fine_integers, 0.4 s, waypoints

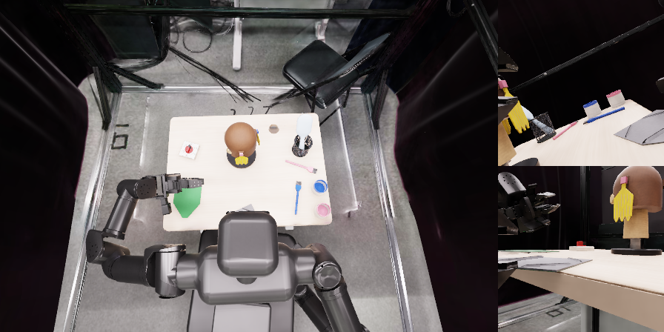R 116 -53 24, 78 62 -1, 1 -2 -100, 25. L 350 190 159, 2 -100 1, 42 0 -91, 25. Camera 25 1 1270, 33 -2 -94, -4 -100 1
11649,-5336,2406,-14720,6907,-7147,2515,34952,19033,15859,4129,19683,-19746,2492

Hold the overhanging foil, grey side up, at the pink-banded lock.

10941,-3592,-66,-14464,7337,-7362,2440,33916,19435,14990,4590,19343,-18818,2420
